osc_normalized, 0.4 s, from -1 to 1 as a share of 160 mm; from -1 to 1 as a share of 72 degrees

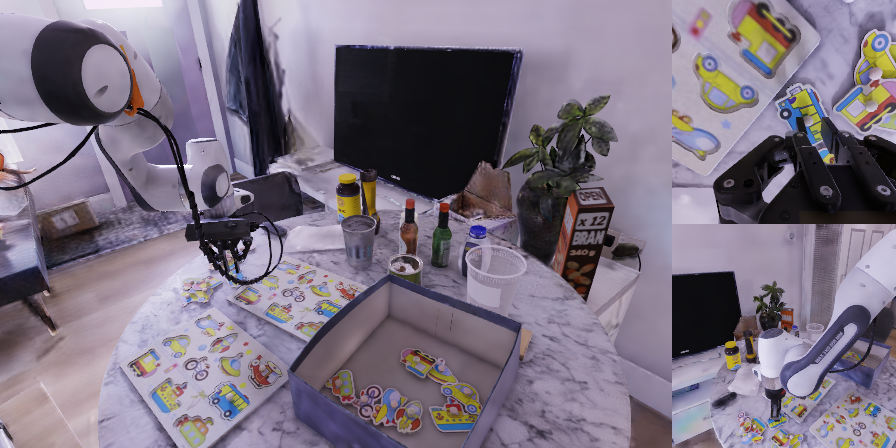R 582 340 35, -1 0 -100, -69 72 0, 23. Camera 147 -421 599, 66 58 -48, 64 -77 -6

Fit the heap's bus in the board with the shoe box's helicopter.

[-0.019, -0.014, -0.059, 0.000, 0.000, 0.000, 0.48]
